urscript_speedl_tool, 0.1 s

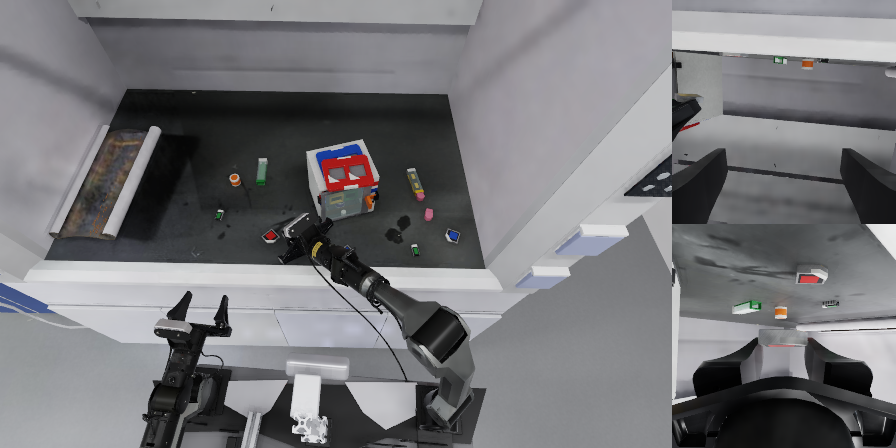R -108 839 476, -60 45 66, -73 2 -68, 37. L -303 850 291, 13 8 99, -99 7 13, 86. Camera 940, 1 86 51, 100 -1 0

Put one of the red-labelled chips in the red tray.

speedl(in_tool([-0.213, -0.103, -0.059, 0.47, -0.10, 0.47]), a=5) # right
rq_move(255) # right
speedl(in_tool([0.000, 0.000, 0.000, 0.00, 0.00, 0.00]), a=5) # left
rq_move(0) # left
